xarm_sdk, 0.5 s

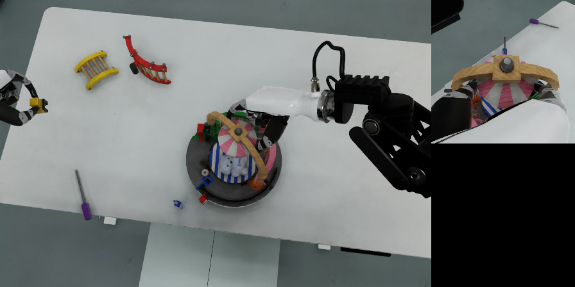R 386 -28 162, -55 54 -64, 70 71 0, 72, tips -26 118 206, -29 201 209, -39 127 163, -60 130 156, -82 134 150. L 417 386 182, 15 -62 -77, 97 25 -1, 14, tips 28 118 189, 30 170 199, 37 127 148, 58 132 142, 80 136 135. Camera 184 -1 773, 29 4 -96, 9 -100 -1
right.set_servo_cartesian([386.4, -27.9, 161.6, -179.9, -50.4, 135.1])
right.set_gripper_position(656)
right.move_thumb(-26.3, 118.2, 206.4)
right.move_index(-29.0, 201.2, 209.2)
right.move_middle(-39.0, 127.4, 163.2)
right.move_ring(-60.3, 130.3, 156.1)
right.move_little(-81.6, 133.8, 150.4)
left.set_servo_cartesian([416.6, 385.9, 181.7, -179.2, 39.6, 105.1])
left.set_gripper_position(135)
left.move_thumb(28.3, 117.7, 188.9)
left.move_index(30.4, 170.0, 199.0)
left.move_middle(36.9, 127.0, 148.2)
left.move_ring(58.4, 132.0, 141.5)
left.move_little(79.5, 136.0, 134.9)

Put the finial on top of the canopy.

right.set_servo_cartesian([386.5, -27.9, 161.4, -179.9, -50.3, 135.1])
right.set_gripper_position(256)
right.move_thumb(-26.3, 118.1, 206.4)
right.move_index(-29.0, 200.8, 209.3)
right.move_middle(-38.9, 127.4, 163.0)
left.set_servo_cartesian([431.7, 334.2, 186.2, -178.9, 46.4, 103.1])
left.set_gripper_position(0)
left.move_thumb(28.3, 117.6, 188.9)
left.move_middle(36.9, 127.0, 148.1)
